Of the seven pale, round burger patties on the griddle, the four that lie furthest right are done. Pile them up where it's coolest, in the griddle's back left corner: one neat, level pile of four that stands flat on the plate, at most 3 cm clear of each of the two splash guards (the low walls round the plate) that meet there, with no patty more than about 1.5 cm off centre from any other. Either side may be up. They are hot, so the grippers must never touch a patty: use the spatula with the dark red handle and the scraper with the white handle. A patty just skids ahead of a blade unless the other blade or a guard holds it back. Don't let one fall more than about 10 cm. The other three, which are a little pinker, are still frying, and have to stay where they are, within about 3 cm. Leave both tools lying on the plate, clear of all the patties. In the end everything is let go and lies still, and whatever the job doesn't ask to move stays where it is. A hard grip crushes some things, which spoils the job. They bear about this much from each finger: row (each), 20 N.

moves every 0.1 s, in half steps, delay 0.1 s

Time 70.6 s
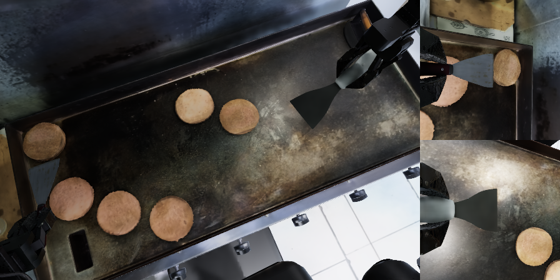C573 R585665341473595483444499583031e627600273 L398672260479578558594499535019e403602143

hold
R490502505e490494509
R463508523499500497490e466480531
R427514543e433468556
R397526554e407466570
R390536552500498494490e395474568
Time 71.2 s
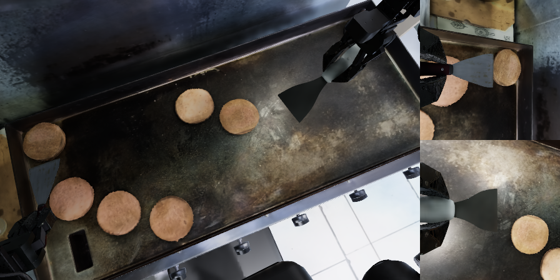C573 R574667348473595483445499583031e619597279 L398672260479578558594499535019e403602143

R401538543501498492490e403484556
R432530526e434494535
R473516510e470500515
R495506503
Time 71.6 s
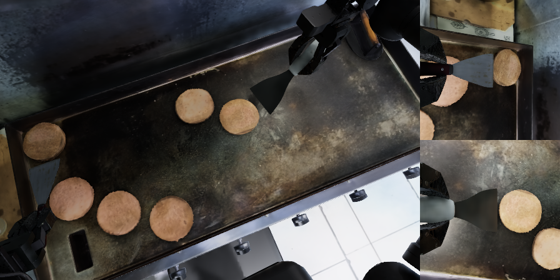C573 R557672355476596483444500583031e603594288 L398672260479578558594499535019e403602143

hold
hold
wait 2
L508502509503504499490e497504503
L530510535505514497490e485518518
